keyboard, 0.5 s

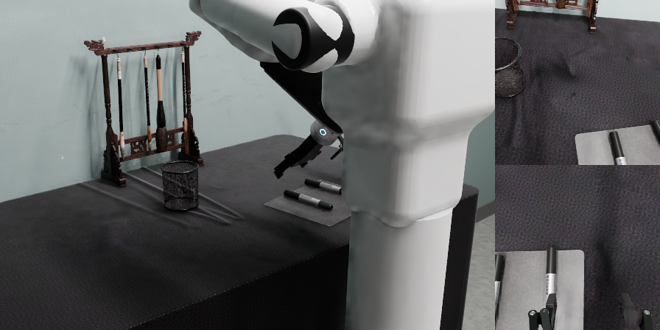R 263 429 1481, -49 80 34, 66 9 75, 67. L 97 427 1288, -40 70 59, 76 -11 65, 67. Camera 547, 0 31 95, 100 0 0

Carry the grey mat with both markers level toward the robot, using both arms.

esc
